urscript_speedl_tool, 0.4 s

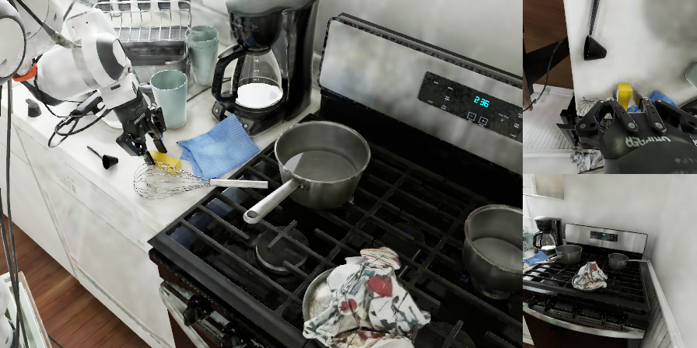R -244 814 916, 32 93 -16, 46 0 89, 44. Camera 839, 0 69 72, 100 0 0

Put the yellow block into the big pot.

speedl(in_tool([0.000, 0.003, 0.001, -0.01, 0.01, 0.01]), a=5)
rq_move(253)
